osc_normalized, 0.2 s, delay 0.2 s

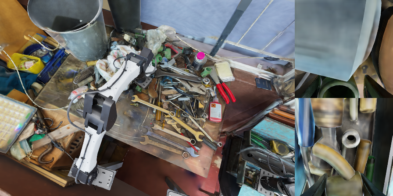R 187 -561 -78, -1 -9 -100, -99 16 0, 39. L 497 135 43, 11 -2 -99, -39 -92 -2, 53. Camera 154 0 753, 36 11 -93, 28 -96 -1

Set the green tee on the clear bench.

[-0.004, 0.004, 0.000, 0.006, 0.011, 0.000, -0.01, 0.001, 0.004, 0.001, -0.007, 0.003, -0.001, 1.00]
